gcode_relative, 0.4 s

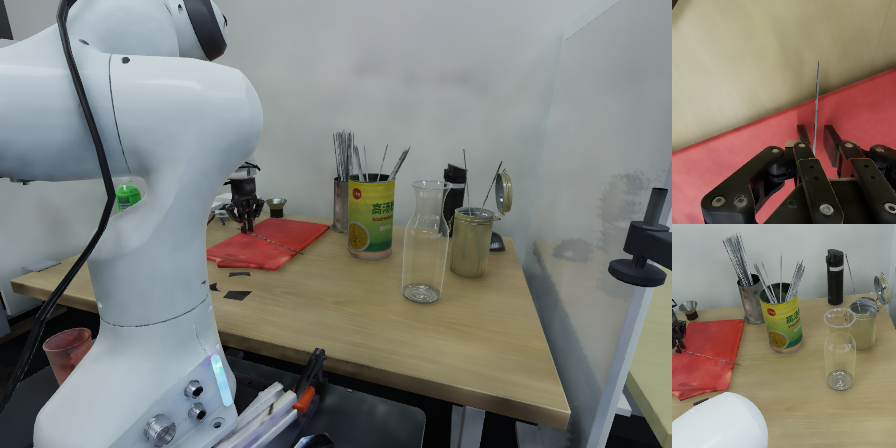R 595 399 28, -1 -1 -100, 96 -28 -1, 20. Camera -218 -335 386, 85 43 -31, 45 -89 0

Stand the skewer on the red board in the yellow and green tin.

G91 G1 X0.2 Y0.0 Z-0.6 A0.0 B0.0 C0.0 S19.9
